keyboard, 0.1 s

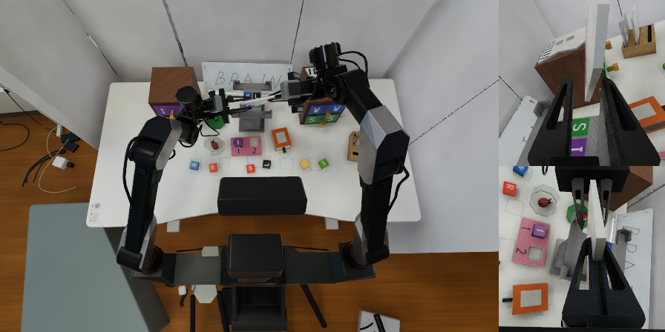R 64 680 432, -84 52 12, -13 -42 90, 5. L -10 758 461, 99 -5 13, 14 42 -90, 28. Camera 983, 0 95 32, 100 0 0

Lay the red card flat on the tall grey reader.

R> x5 L> d3
